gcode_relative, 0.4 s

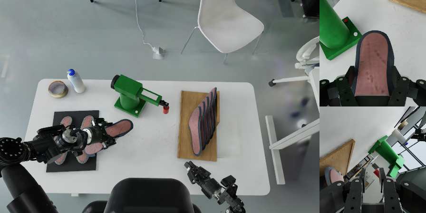R 259 -179 92, 73 62 -27, -29 65 70, 25. L 399 166 118, 40 -51 -76, -85 -51 -10, 68. Camera 67 -31 1179, 40 -1 -92, 2 -100 2

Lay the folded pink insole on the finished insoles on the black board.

T1 G91 G1 X2.7 Y-24.9 Z-14.1 A-5.8 B-3.5 C-4.6 S26.0
T2 G91 G1 X12.4 Y49.3 Z-10.8 A0.3 B3.3 C15.6 S52.2
